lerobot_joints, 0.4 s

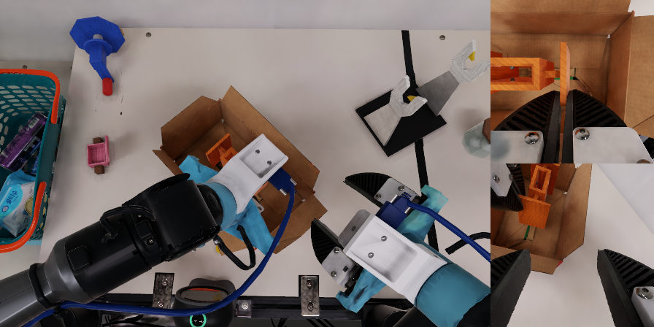R joints 39 38 -46 -4 54 -19, 182 -151 240, 61 44 -66, 76 -57 32, 61. L joints -62 91 -79 6 64 -17, 207 -24 165, 25 -25 -94, -71 -70 0, 4. Camera 110 -32 700, 27 1 -96, 1 -100 -1
{"right_j1.pos": 39.4, "right_j2.pos": 38.2, "right_j3.pos": -46.1, "right_j4.pos": -4.3, "right_j5.pos": 54.3, "right_j6.pos": -19.0, "right_grip.pos": 65, "left_j1.pos": -61.6, "left_j2.pos": 91.0, "left_j3.pos": -79.4, "left_j4.pos": 5.8, "left_j5.pos": 64.1, "left_j6.pos": -17.0, "left_grip.pos": 5}

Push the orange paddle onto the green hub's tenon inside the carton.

{"right_j1.pos": 39.4, "right_j2.pos": 38.2, "right_j3.pos": -46.1, "right_j4.pos": -4.3, "right_j5.pos": 54.3, "right_j6.pos": -19.0, "right_grip.pos": 64, "left_j1.pos": -61.9, "left_j2.pos": 91.4, "left_j3.pos": -75.5, "left_j4.pos": 6.4, "left_j5.pos": 60.2, "left_j6.pos": -18.1, "left_grip.pos": 0}
